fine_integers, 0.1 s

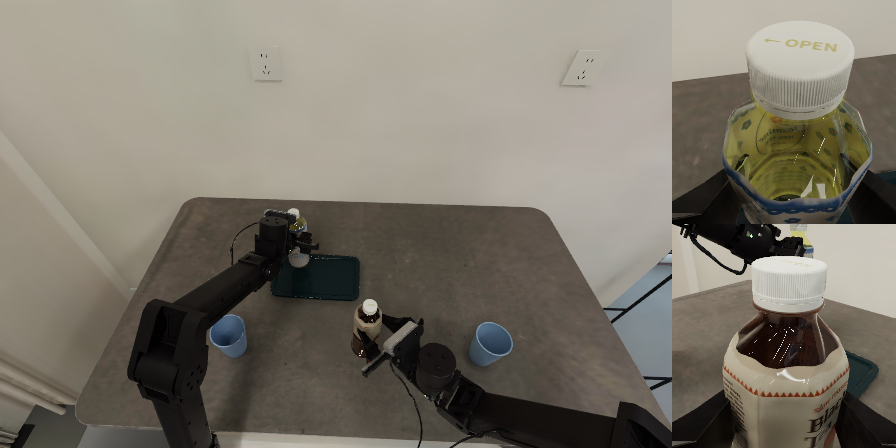R 271 -23 172, 74 65 -17, 65 -76 0, 51. L 531 174 173, 86 -18 -48, -20 -98 0, 53. Camera -57 40 840, 68 2 -73, 4 -100 0
27140,-2308,17243,-19788,-7389,-16633,5086,53054,17380,17296,26027,-2586,15401,5308

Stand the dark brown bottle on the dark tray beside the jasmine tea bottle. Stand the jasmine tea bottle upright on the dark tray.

27111,-2281,17243,-19781,-7404,-16630,1140,52184,14515,17127,26237,-2301,15545,1199
